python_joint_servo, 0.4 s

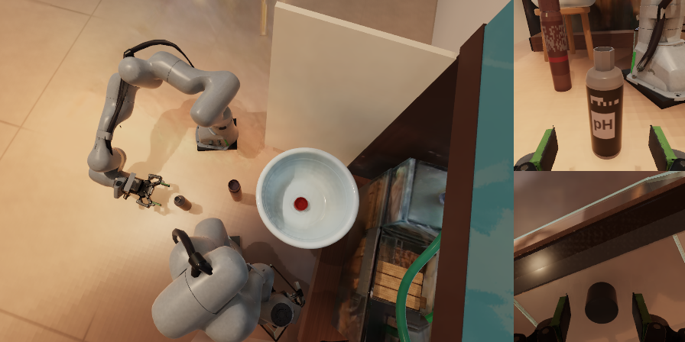R joints 15 -6 -69 -175 -37 169 -37, 201 -486 26, -1 2 -100, 33 -94 -2, 63. L joints -36 -81 -117 -110 -5 96 -117, -263 -32 108, 93 -35 -9, -35 -94 -1, 88. Camera 137 -314 1310, 1 30 -95, 100 -5 0
right.servo_j([0.256, -0.113, -1.204, -3.056, -0.646, 2.955, -0.639])
right.gripper.move(0.063)
left.servo_j([-0.625, -1.419, -2.040, -1.921, -0.080, 1.668, -2.036])
left.gripper.move(0.088)

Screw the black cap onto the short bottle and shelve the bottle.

right.servo_j([0.250, -0.100, -1.193, -3.055, -0.668, 2.964, -0.617])
right.gripper.move(0.000)
left.servo_j([-0.626, -1.419, -2.043, -2.056, -0.080, 1.803, -2.031])
